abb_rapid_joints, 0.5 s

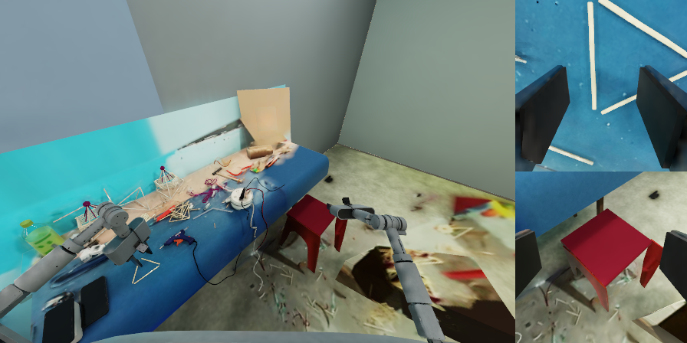R joints 116 -78 -88 -79 17 53 -8, 663 -391 89, 80 2 -60, 3 -100 1, 88. L joints -101 -54 113 -107 -38 101 76, 409 515 48, -1 0 -100, -97 25 1, 49. Base. Camera 27 0 783, 81 3 -59, 1 -100 -2
T_ROB_R: MoveAbsJ [116.0,-77.5,-88.1,-78.6,16.8,52.7,-7.7], vmax, fine, tool0;
T_ROB_R: g_MoveTo 87.6;
T_ROB_L: MoveAbsJ [-100.7,-54.5,113.0,-107.5,-37.6,101.4,75.6], vmax, fine, tool0;
T_ROB_L: g_MoveTo 49.2;
Set_base [0.0,0.0,0.0];

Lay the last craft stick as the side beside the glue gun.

T_ROB_L: MoveAbsJ [-95.2,-43.8,98.1,-113.4,-48.5,105.5,81.5], vmax, fine, tool0;
T_ROB_L: g_MoveTo 60.4;
